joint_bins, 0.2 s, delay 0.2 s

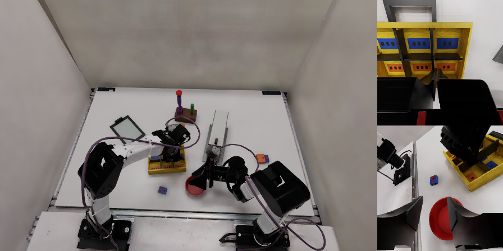R joints 29 97 15 70 -51 22, 200 -34 96, 16 98 -14, 84 -21 -50, 44. L joints -42 110 75 -40 -16 -47, 301 62 48, 38 3 -92, 13 -99 2, 4. Camera -127 -36 968, 56 3 -83, 4 -100 -1

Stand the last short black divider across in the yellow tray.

128 128 128 128 128 128 131 128 128 128 128 128 128 0
